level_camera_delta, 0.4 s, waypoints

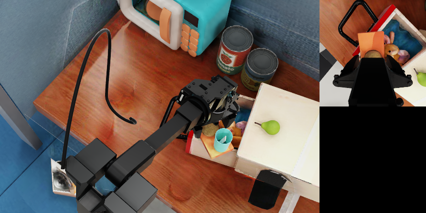R 99 787 312, 0 100 0, 94 0 35, 51. Camera 915, 0 91 41, 100 0 0

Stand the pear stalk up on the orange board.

R499464501495493495501
